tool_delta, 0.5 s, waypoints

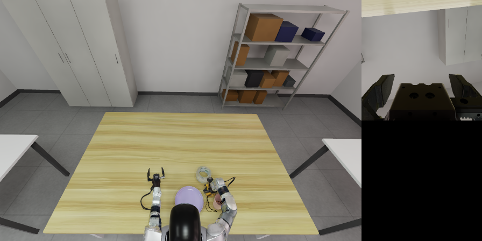R 233 1121 410, -4 99 15, -98 -1 -19, 78. L -162 1026 525, -16 -9 98, -98 -10 -17, 84. Camera 1144, 1 71 71, 100 -2 0

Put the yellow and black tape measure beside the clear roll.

R492499472500498500506
